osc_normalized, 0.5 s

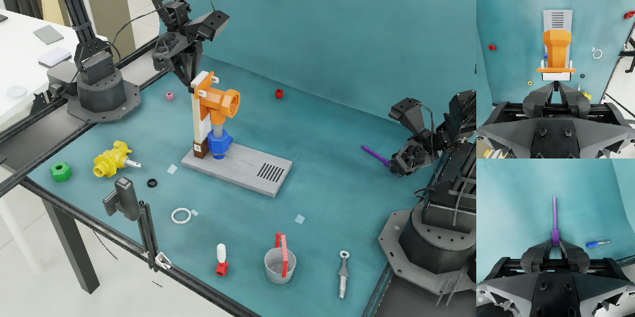R 205 -325 14, 16 48 -87, 95 -31 0, 15. L -18 130 228, 4 -19 -98, -99 -14 -1, 9. Camera -682 -439 796, 61 40 -69, 55 -84 0

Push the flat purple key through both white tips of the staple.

[0.003, -0.003, 0.000, 0.005, -0.002, -0.011, 1.00, 0.000, 0.000, 0.000, 0.000, 0.000, 0.000, 1.00]
